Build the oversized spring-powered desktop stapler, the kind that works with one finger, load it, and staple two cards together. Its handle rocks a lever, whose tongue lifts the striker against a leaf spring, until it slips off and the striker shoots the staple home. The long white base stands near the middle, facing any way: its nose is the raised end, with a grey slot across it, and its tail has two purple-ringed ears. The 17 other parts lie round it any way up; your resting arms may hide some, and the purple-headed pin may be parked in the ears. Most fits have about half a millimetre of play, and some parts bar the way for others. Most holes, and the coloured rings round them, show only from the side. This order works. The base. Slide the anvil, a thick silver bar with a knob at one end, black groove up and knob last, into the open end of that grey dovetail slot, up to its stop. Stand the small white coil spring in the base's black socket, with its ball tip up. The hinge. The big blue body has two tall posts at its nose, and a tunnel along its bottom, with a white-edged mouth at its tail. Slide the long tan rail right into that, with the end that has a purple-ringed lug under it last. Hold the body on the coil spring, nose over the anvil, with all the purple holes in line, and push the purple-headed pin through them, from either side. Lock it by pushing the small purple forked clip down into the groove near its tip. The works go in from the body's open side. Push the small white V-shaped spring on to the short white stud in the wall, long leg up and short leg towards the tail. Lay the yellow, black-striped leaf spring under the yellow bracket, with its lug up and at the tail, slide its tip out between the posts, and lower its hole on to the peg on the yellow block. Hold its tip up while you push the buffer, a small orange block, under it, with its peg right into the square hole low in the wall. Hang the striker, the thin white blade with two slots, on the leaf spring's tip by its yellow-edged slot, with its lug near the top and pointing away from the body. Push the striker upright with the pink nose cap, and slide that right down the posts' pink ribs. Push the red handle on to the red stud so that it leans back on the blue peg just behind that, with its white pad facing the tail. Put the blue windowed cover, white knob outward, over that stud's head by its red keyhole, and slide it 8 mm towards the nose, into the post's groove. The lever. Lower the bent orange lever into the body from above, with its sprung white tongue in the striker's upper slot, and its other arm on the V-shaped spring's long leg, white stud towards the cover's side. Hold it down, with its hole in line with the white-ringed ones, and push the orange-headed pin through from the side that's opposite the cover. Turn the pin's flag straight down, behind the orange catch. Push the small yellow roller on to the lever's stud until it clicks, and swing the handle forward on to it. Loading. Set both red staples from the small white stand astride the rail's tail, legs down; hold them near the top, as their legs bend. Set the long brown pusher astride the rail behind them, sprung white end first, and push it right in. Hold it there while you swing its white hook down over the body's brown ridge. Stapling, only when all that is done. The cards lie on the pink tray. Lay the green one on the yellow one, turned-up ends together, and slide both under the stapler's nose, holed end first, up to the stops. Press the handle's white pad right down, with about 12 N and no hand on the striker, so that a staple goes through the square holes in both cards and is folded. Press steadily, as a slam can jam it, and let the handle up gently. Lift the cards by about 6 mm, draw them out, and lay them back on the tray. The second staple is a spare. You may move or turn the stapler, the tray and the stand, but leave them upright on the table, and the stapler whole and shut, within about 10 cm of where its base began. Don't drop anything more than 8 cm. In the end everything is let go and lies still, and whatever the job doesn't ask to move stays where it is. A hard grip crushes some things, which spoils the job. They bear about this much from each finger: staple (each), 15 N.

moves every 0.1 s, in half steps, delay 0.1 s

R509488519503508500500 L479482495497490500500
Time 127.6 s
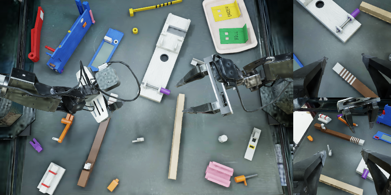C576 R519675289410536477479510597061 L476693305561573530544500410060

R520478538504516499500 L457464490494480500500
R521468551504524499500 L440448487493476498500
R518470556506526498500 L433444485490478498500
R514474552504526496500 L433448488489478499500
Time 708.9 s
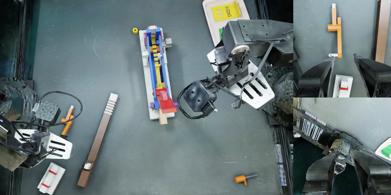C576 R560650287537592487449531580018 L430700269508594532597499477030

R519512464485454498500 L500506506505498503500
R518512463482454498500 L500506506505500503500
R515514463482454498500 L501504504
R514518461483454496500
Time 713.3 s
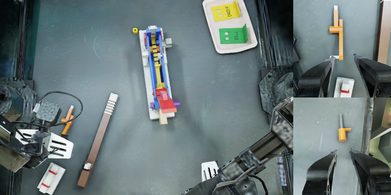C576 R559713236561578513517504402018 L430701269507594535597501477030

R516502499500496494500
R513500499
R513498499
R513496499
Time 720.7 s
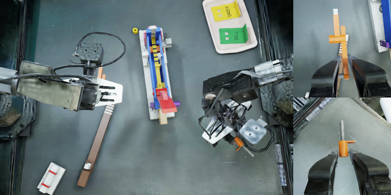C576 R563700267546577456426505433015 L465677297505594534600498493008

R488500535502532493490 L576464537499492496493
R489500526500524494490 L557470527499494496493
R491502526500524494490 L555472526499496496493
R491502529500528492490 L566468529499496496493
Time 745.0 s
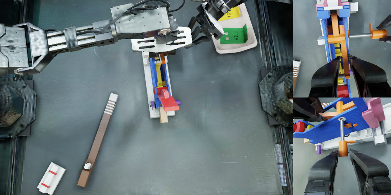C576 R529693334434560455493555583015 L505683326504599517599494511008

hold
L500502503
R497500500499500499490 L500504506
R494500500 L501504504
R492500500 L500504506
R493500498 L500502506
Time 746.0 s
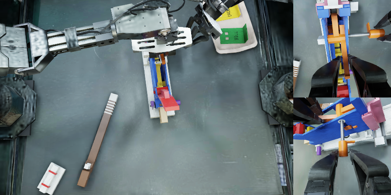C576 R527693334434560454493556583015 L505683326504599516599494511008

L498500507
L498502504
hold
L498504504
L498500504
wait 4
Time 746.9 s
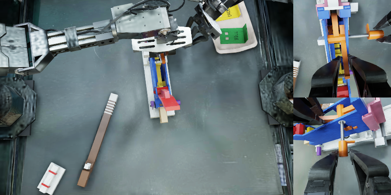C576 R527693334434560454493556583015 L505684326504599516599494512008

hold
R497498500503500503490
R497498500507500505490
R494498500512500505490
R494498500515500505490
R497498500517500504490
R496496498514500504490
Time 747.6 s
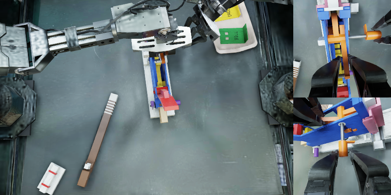C576 R525694334433561458492550586015 L505684326504599517599494512008

R497496500501500501490
R499496501492500500490
R497498500483500499490
R497496500483500499490
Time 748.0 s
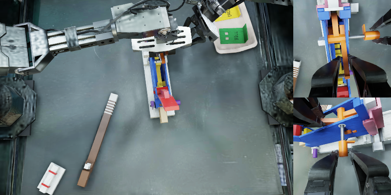C576 R525693334433560457492552585015 L505684326504599516599494512008

R497498500489500499490
hold
hold
hold
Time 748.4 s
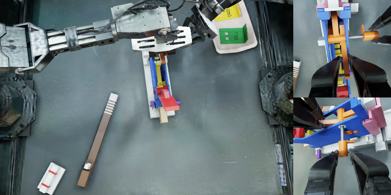C576 R524693333433559454492556582015 L505684326504599516599494512008

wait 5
R497498500504500502490
R492498497508500500490
R487498498515500502490
R486498499518500502490
R487498498518500502490
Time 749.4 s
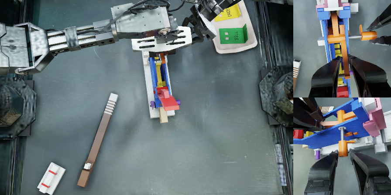C576 R523693333433560457492552585015 L505684326504599516599494512008

R490498498515500502490
R489496499504500502490
R492498500492500500490
R492500500485500498490
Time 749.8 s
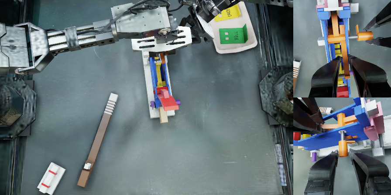C576 R521694333433561458492550586015 L505684326504599516599494512008

R490498498483500499490
R493498501490500501490
R496500498
R497498500
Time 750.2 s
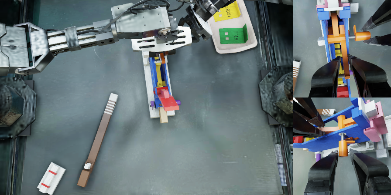C576 R520693333433558454492556582015 L505684326504599516599494512008

hold
hold
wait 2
L500500500500500500514
L501500499501502499509
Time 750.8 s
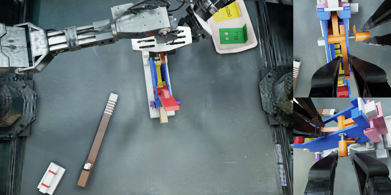C576 R520693333433558453492556582015 L505684326504599516599494512010

L501500501501500499506
hold
L493478495
L489458491
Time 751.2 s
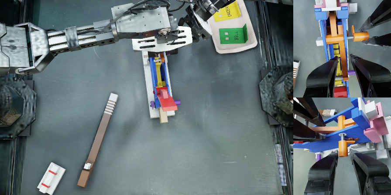C576 R520693333433558454492556582015 L505684326504599516599494511017

L478448487
L469440490
L448436490502502493500
R504502502 L428434489503504492500
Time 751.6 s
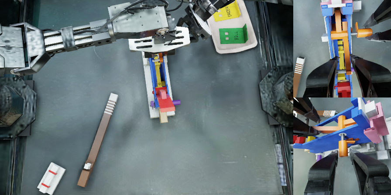C576 R518692332432557453491557582015 L502680325503599516599495511018

R510510505 L438440494502504493500
R521518508502500493490 L429444502506512489500
R530526513502500490490 L416450511509522484500
R533530516503500489490 L415460522515528481500
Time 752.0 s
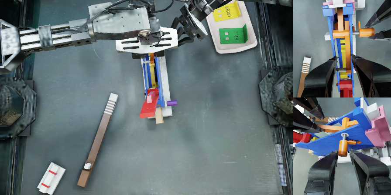C576 R514688330430553452488558581016 L495678323512598518599488501021

R541534522505502488490 L420468534517530480505
R547538525505502488490 L428482543521528481500
R550538526506500486490 L435492550522526483500
R551540527506500486490 L440502556525526486500
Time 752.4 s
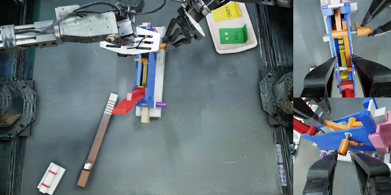C576 R512687329429552452489558581018 L491678326532592522594473478021

R552540526506500486490 L441508563526526490500
R552540526506498486490 L442516567527524492500
R553540523505498488490 L448522571529522493500
R553538523505498488490 L448530573530520495500
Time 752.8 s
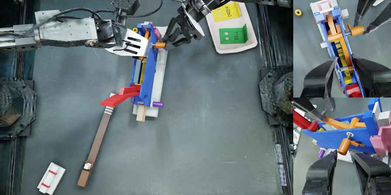C576 R513688330430553453489557581019 L491679330549583526582465455021

R550536520502500487490 L450536574531520496500
R537528518502502490490 L462538569530518495500
R519518497 L488528543529524488500
R506508489 L502520523529528485500
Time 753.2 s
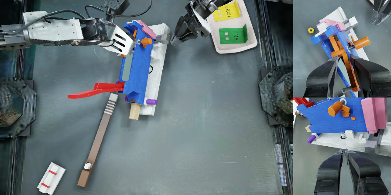C576 R520693334433558455493556583000 L485684340557575533573472438016

R502504493 L500524521528528486500
R499500496 L495532521528526489500
R499500496 L492536521529526490500
R499500496 L489540518527526492500
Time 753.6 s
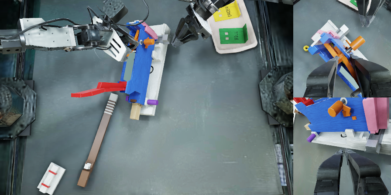C576 R520693334433559454493556582000 L489684342572561533556477420016

L491542511527526492500
L492544500527526492500
L492550491525526492500
L491554481519524491514
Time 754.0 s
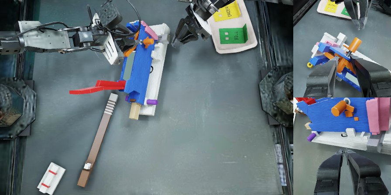C576 R520693333433559454493556582000 L490683344584545531540489409016

L492558473520528493500
L494562460522530494494
L496562453519530497487
L493562456511524501492
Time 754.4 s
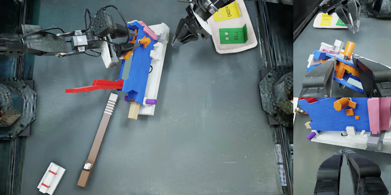C576 R520693333433559454493556582000 L492683343592530525526499403016

L492564458505520506500
L497570457504518510500
L497572457504516513500
L497576454504516513500
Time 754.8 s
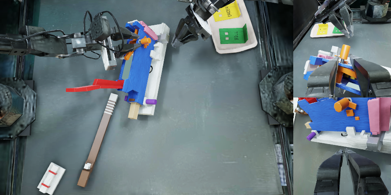C576 R520693333433559454493556582000 L494682342595522521521503402014

L498578453501516513500
L496580453499516517500
L493580456499512520500
L490578455497512521500
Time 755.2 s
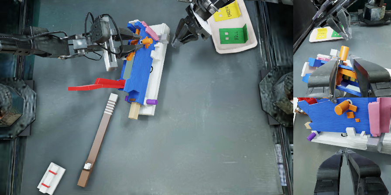C576 R520693333433559454493556582000 L495682341596518519519505402014

L490576455496512520500
L490576455495512521500
L490576455496512522500
L488576457496510522500
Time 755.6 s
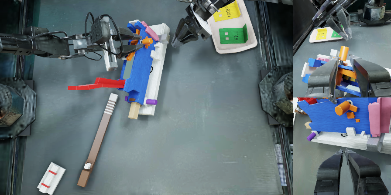C576 R520693333433559454493556582000 L495682341596518519519505402014

L490576455496512522500
L490576455496512522500
L490576455496510522500
L490574455495510521500
L490576455496510522500
L490576455497510521500
L490576455497512521500
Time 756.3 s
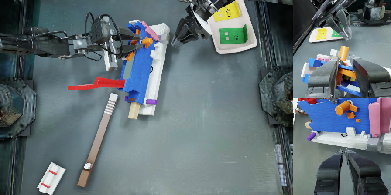C576 R520693333433559454493556582000 L495682342596518519519506402014

L490574455495512521500
L491574454495512521500
L490576455495510521500
L491576454496512522500
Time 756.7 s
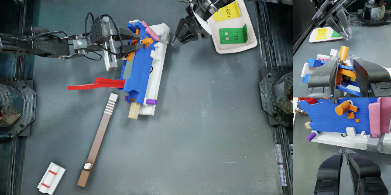C576 R520693333433559454493556582000 L495682342596518519518505402014

L490574455496510522500
L500500500500500500500
hold
L499510496
L498516494
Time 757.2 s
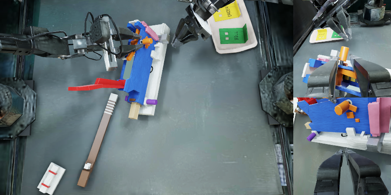C576 R520693333433559454493556582000 L495682341597517519518506402014

L499516496
L499518496
L498518494
L498518494
R520480501500500500534 L498518494
R538458504500500500534 L497518497
R545454503506492500525 L499520496
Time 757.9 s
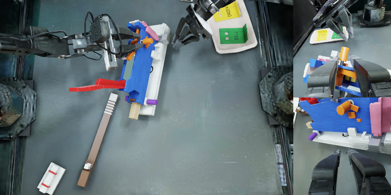C576 R522690332434558453491555583028 L495681341597517519518506402014

R545464505511486501507 L499520496
R531474496517474501500 L498520494
R519480491521468503500 L496520496
R508486491525464504500 L498522494
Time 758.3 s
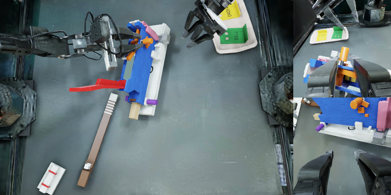C576 R529685332439562450480548585034 L495681341597517519518506402014

R502490490527464506500 L499520496
R495492483527462506500 L497518497
R493492483524462506500 L498520494
R491494481524460506500 L498522494
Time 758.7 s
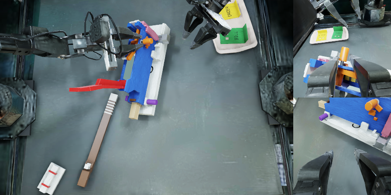C576 R530684331448568448459534585034 L495681341597517519518506402014

R490500482524460506500 L496520496
R488502481524462506500 L498522494
R487506479522462504500 L497520497
R486508481521462505500 L496520496
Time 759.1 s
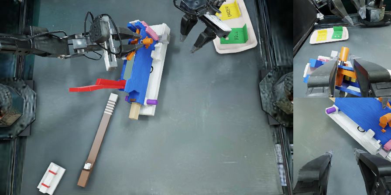C576 R529683328458574448439519577034 L495681341597517519518506402014

R483508481521462505500 L498518494
R484510479520462504500 L496522496
R483508478520462504500 L496520496
R480510478519460507500 L496522496
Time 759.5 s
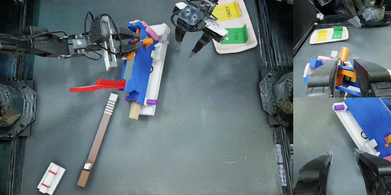C576 R526684325467579448421507562034 L495681341597517519518506402014

R480510478519460507500 L498522494
R481510479519460507500 L498520494
R480510478520462504500 L498520494
R479512479518462505500 L497520497
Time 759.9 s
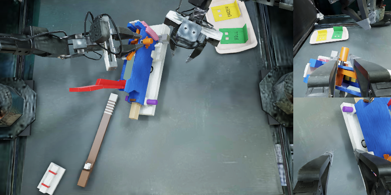C576 R523685322475584451409497540034 L495681341597517519518506402014

R480512478518462505500 L497520497
R479512479519460507500 L496522496
R479512479519460507500 L498522494
R477514477518460505500 L498522494
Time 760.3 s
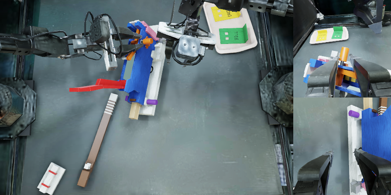C576 R520686318483588456402488516034 L495681341597517519518506402014

R479514476518460505500 L499520496
R477512477518460505500 L496522496
R477512477517460507500 L496520496
R477514477518460505500 L498522494
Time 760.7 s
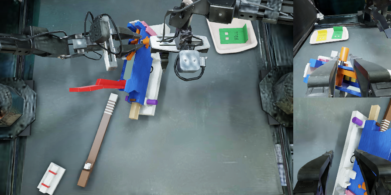C576 R516687315489592462402484489034 L495681341597517519518506402014

R477514477518462505500 L496520496
R477514477518460505500 L497520497
R479514479517460507500 L496522496
R477514480517460507500 L497520497
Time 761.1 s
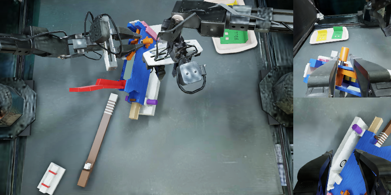C576 R512688310494595469409482463034 L495681341597517519518506402014

R477514480518460505500 L498522494
R477516477517460504500 L497520497
R476514479518460505500 L496522496
R477516477517460504500 L496520496
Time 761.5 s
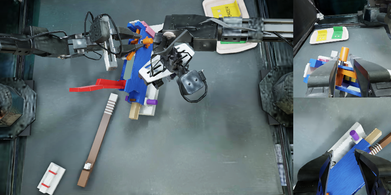C576 R508690306497597477422484440034 L495681341597517519518506402014

R476516479518460505500 L497518497
R478518482518460505500 L497520497
R476516482517460507500 L498520494
R477518483517460507500 L498522494
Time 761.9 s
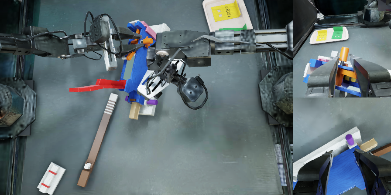C576 R504692302499599486440488421034 L495681341597517519518506402014

R478518485517462504500 L498522494
R484512491513474502500 L498522494
R486512494511478503500 L498522494
R488512495511476503500 L497520497
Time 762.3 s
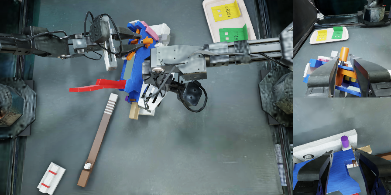C576 R502694299499600493457493410034 L495681341597517519518506402014

R486516494513474502500 L496520496
R489514497510484502500 L496522496
R489512499508484503500 L496522496
R490514501511480503500 L497520497
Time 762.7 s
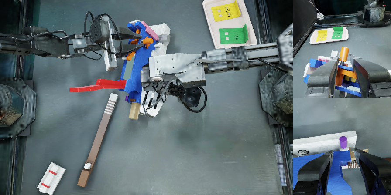C576 R500695298497600497468497405034 L495681341597517519518506402014

R493518501510480502500 L498520494
R497516500508488500500 L496522496
R501514501506494498500 L498522494
R500510503 L498520494
